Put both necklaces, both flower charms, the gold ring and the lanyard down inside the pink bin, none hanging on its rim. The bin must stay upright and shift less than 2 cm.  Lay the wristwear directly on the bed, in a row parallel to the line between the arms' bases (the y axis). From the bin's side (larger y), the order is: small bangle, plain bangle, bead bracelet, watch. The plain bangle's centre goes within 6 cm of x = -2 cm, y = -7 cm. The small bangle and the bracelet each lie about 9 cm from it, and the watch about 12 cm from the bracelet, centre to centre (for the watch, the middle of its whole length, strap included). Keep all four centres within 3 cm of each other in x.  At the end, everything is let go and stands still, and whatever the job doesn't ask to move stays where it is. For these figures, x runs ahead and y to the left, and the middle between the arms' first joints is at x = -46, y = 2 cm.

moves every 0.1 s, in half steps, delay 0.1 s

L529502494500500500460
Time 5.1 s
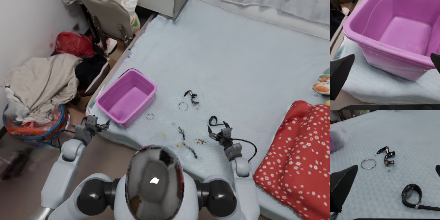C565 R578781363474531591596501527099e591742205 L411777368521556580596501474099e376736220

L557504489500500500460
L577504485498502498460e481486518
L577502487498502500460e469478530
L577504485496502501472
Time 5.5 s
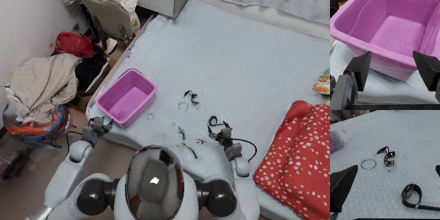C565 R578781363474531591596501527099e591742205 L421779366520557580597501475052e375736222

L577504487494502499484
L575502490494502499500e483510552
L577502489494502499500e481508559
L575508488492502501500
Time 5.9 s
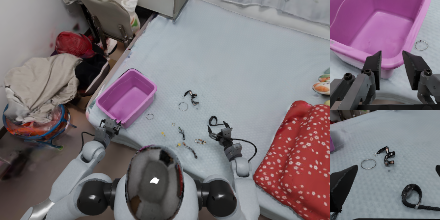C565 R578781363474531591596501527099e591742205 L436781363520561577597500475031e373738230

L575510490492502501500
L574516494492502500500e504534566
L572522494492502500500e496522578
L566528496492502501500
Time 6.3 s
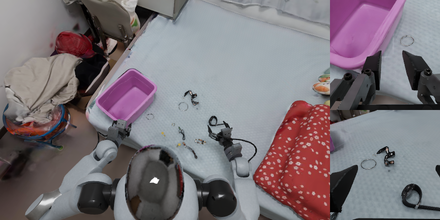C565 R578781363474531591596501527099e591742205 L450784361520566572597499474031e374746243

L564532496492502501500
L566534496490500502500e519528578
L565532498490500502500e522526581
L563528500490502502500
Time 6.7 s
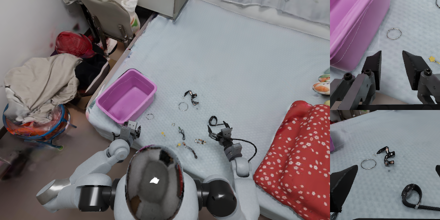C565 R578781363474531591596501527099e591742205 L463791360519571567597498474031e378752257

L563532498490502500500
L562532496490500500500
L562534494490500502500e544526561
L565532498490502502500e544524561
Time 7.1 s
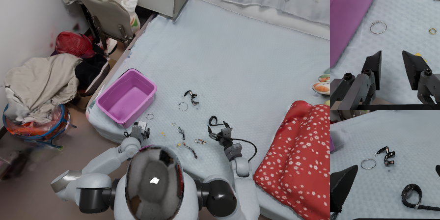C565 R578781363474531591596501527099e591742205 L476797359519576562597497474031e387759268

L561532499490502502500
L560530497490500502500
L560532495490500502500e546516550
L560532497492500501500e539506558
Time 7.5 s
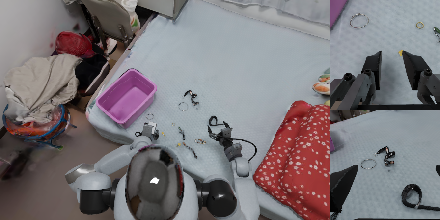C565 R578781363474531591596501527099e591742205 L489803357519581556596495474031e398765278

L555532502494500503500
L560534497492502501500
L560534495492500501500e546504548
L558532497493500503500e541496557
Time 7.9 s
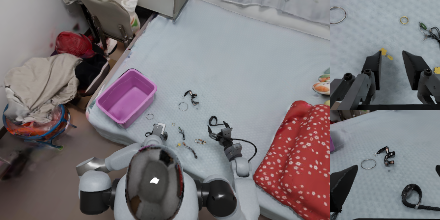C565 R578781363474531591596501527099e591742205 L502810356519584551596494474031e407768286

L559532501494502503500
L559534499
L558536497496500501500e546496540
L560536497e546490548
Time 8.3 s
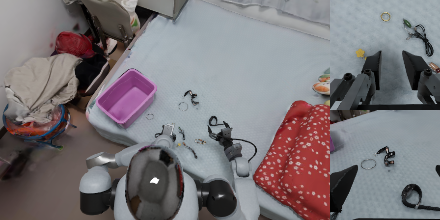C565 R578781363474531591596501527099e591742205 L515816355518586548596494474031e417768294

L554530504
L535522500
L528520499e521486535
L529520501e522482541
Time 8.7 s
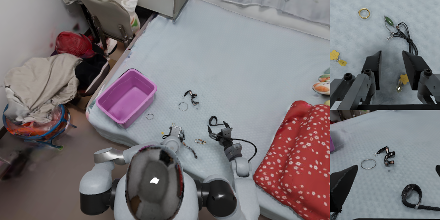C565 R578781363474531591596501527099e591742205 L524822355518587547596494474031e425767300

L529516503
L523514502
L516510501
L515508501e513488524
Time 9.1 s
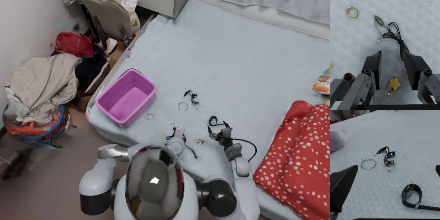C565 R578781363474531591596501527099e591742205 L530825355518586547596494473031e428765304

L513510502e511484526
L513508506
L513510502
L513508502
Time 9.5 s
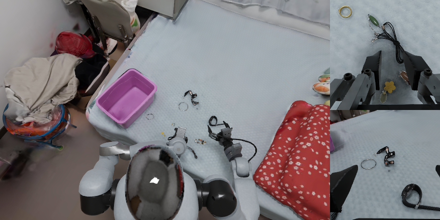C565 R578781363474531591596501527099e591742205 L532827355518586547596494474031e430764307

L509506502
L504502501e504492511
Le502492512
hold
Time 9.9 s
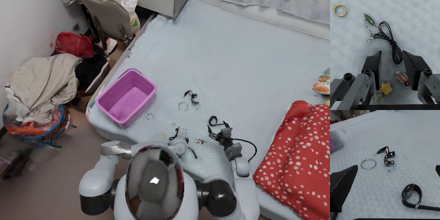C565 R578781363474531591596501527099e591742205 L533828355518587547596494474031e431764308

hold
hold
L501504504502500500500
L503510506504500499500
L503514506506500499500
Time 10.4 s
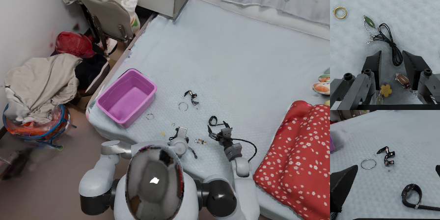C565 R578781363474531591596501527099e591742205 L534828356518586548596494473031e431763309

L505514503506500499500
L504516501504500499500
L505516503504498499500
L505516503504498499500
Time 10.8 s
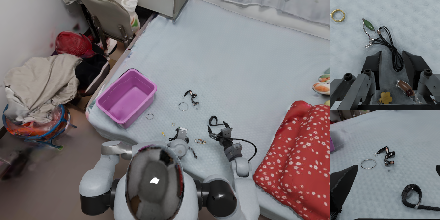C565 R578781363474531591596501527099e591742205 L534830358519583552596495474031e432763308

L506516501504500499500
L504512501
L504510501
L505508503
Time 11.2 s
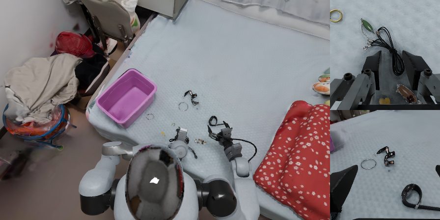C565 R578781363474531591596501527099e591742205 L535833358519582554596495474031e433764308

L503508506
L503508506
L503506506
L503506507
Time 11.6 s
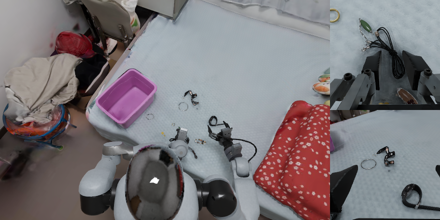C565 R578781363474531591596501527099e591742205 L536834359519582554596495474031e433764308

L503506506
L501504504
L502504500
L502506500
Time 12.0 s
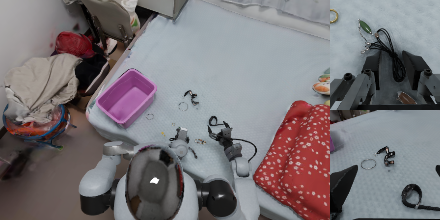C565 R578781363474531591596501527099e591742205 L536835360519582554596495474031e434764308

L502508500
L500500500
L500500500
hold
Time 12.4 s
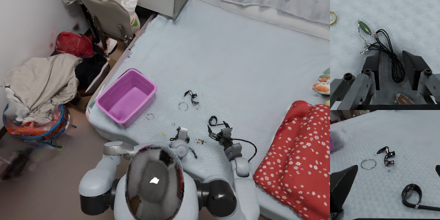C565 R578781363474531591596501527099e591742205 L536835361519582554596495474031e434764308

hold
L497502496
L497504493
L497504494
L497502496
L495502497
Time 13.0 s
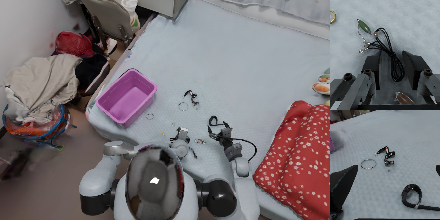C565 R578781363474531591596501527099e591742205 L536835360519582554596495474030e434764308

L495502497
L498504498
L498502498
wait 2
L500502498502500500470
L500502498502500500470
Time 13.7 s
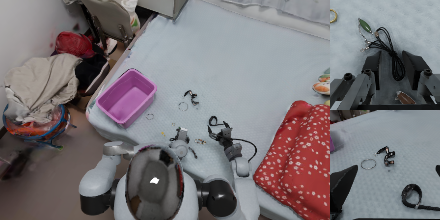C565 R578781363474531591596501527099e591742205 L536835360519582554596495474025e434764308

L500502498500500500480
L500498502500500498491
L500498502500500498491
L500500502500500500491
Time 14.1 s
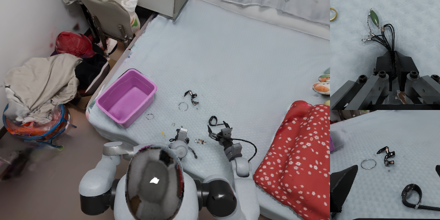C565 R578781363474531591596501527099e591742205 L536836360520582554596494474010e433764308

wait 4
L495482505
L489462508
L476434525
L468418535
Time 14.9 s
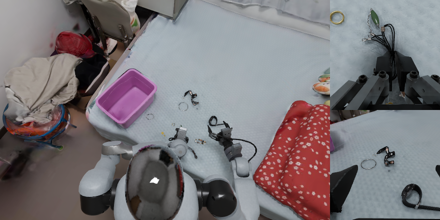C565 R578781363474531591596501527099e591742205 L534832360519583553596495474009e431763309

L454408547
L449404550
L441406556504502499492
L441406556
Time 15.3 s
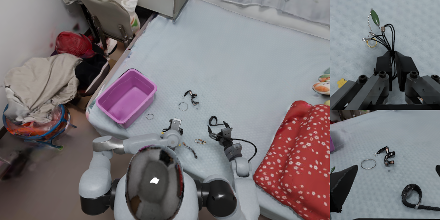C565 R578781363474531591596501527099e591742205 L523815369519583553596495474009e421757313

L437410557502502500492
L434412559e434430537
L430416562502502500492e430418538
L429416564
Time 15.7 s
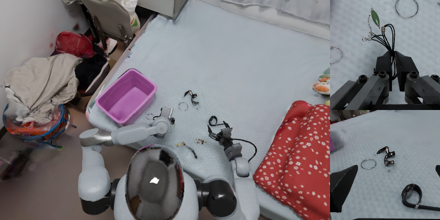C565 R578781363474531591596501527099e591742205 L509799380519583552596495473009e409746319

L428422562504504499492
L426426563e435422512
L435444555e446420514
L444454549502502502492
